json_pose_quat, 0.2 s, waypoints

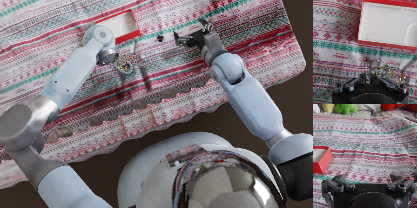R 541 -216 104, 81 10 -58, 12 -99 0, 103. L 523 95 43, 7 -1 -100, 13 -99 2, 9. Camera 125 58 1307, 14 -5 -99, -36 -93 0
{"right": {"position": [0.541, -0.216, 0.104], "rotation": [0.029, -0.886, -0.054, -0.459], "gripper": 0.103}, "left": {"position": [0.523, 0.095, 0.043], "rotation": [0.008, 0.997, 0.064, 0.032], "gripper": 0.009}}

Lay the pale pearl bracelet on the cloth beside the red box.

{"left": {"position": [0.524, 0.097, 0.024], "rotation": [0.004, 0.998, 0.059, 0.030], "gripper": 0.014}}
